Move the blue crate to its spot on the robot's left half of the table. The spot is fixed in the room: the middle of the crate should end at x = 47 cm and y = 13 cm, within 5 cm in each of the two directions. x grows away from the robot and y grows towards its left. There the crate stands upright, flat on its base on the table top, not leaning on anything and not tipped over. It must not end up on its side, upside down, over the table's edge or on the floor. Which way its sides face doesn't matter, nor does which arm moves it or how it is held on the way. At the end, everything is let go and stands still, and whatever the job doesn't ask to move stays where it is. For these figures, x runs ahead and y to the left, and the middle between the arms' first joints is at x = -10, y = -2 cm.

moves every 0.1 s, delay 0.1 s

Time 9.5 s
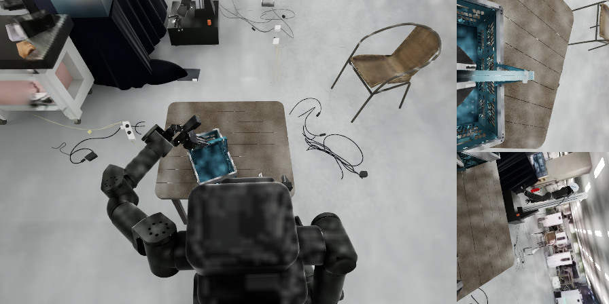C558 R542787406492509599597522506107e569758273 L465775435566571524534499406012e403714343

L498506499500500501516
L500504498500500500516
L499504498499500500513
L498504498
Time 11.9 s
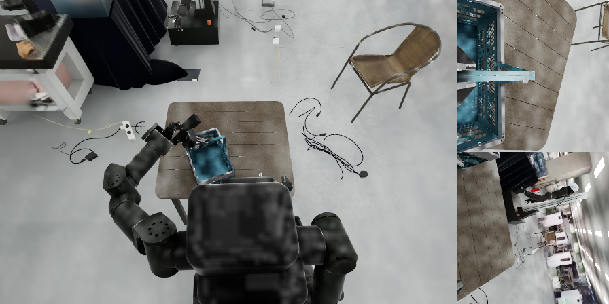C558 R542787406492509599597522506107e569758273 L464775437565572523535498406012e405714344

L502497507
L501500506
L501502506
L502500504
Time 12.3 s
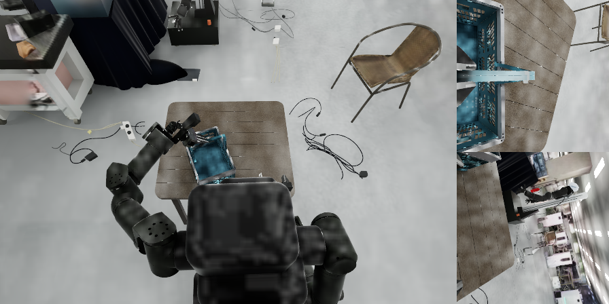C558 R542787406492509599597522506107e569758273 L464776439565572523535499406012e407714346

L502501502
L501502501
L501501501501500500516
L501500500501500500516
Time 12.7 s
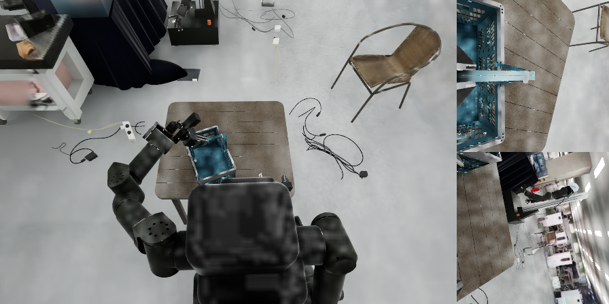C558 R542787406492509599597522506107e569758273 L464776440566572524535499406013e408715346

L500500500500500500513
hold
hold
hold
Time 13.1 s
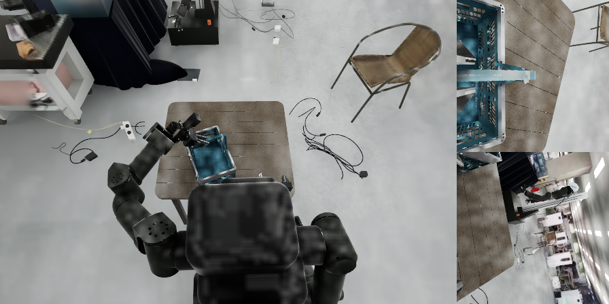C558 R542787406492509599597522506107e569758273 L464777440566572524535499406026e408715346

hold
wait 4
L499493500501500498540
L498487499502500496540
L494474498503500492540
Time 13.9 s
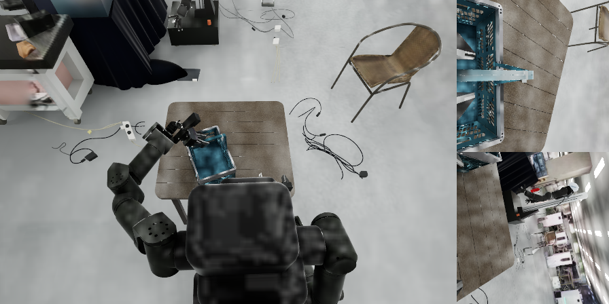C558 R542787406492509599597522506107e569758273 L464775440567570524534500406047e407715345

L491466497503500489540
L489465497504500489539
L490469497503500490526
L494484498501499494511
